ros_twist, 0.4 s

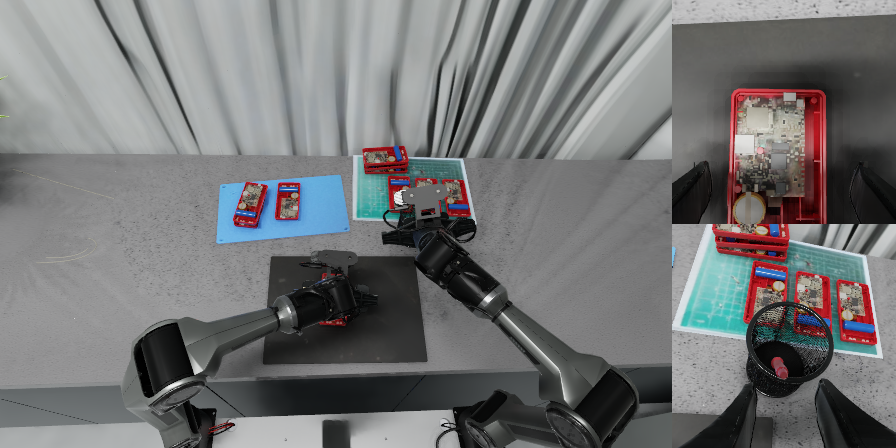R 345 -176 175, 75 -11 -65, 5 -97 22, 31. L 248 1 35, 48 -2 -88, -6 -100 -1, 80. Camera -95 18 821, 56 -2 -83, -1 -100 2

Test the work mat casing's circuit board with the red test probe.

right_twist: {linear: {x: 0.000, y: 0.000, z: 0.000}, angular: {x: 0.00, y: 0.00, z: 0.00}}
right_gripper: {position: 0.030}
left_twist: {linear: {x: 0.106, y: 0.046, z: 0.041}, angular: {x: -0.03, y: -0.03, z: 0.00}}
left_gripper: {position: 0.080}
